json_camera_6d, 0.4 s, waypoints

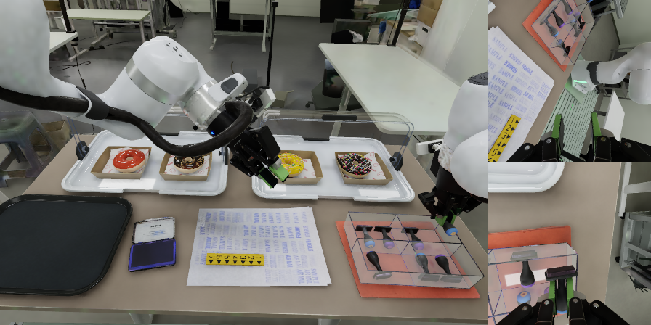R 459 130 639, 21 77 61, 98 -14 -15, 14. L 64 29 548, 69 72 0, 42 -39 -82, 37. Camera 573, 3 -78 -63
{"right": {"position": [0.459, 0.130, 0.639], "rotation": [0.028, -0.627, 0.778, 0.978, -0.143, -0.151], "gripper": 0.014}, "left": {"position": [0.064, 0.029, 0.548], "rotation": [0.591, -0.566, 0.574, 0.419, -0.393, -0.819], "gripper": 0.037}}

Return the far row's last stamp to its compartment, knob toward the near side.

{"right": {"position": [0.459, 0.164, 0.667], "rotation": [0.037, -0.627, 0.778, 0.976, -0.144, -0.163], "gripper": 0.000}, "left": {"position": [0.064, 0.029, 0.548], "rotation": [0.592, -0.566, 0.574, 0.419, -0.393, -0.819], "gripper": 0.038}}
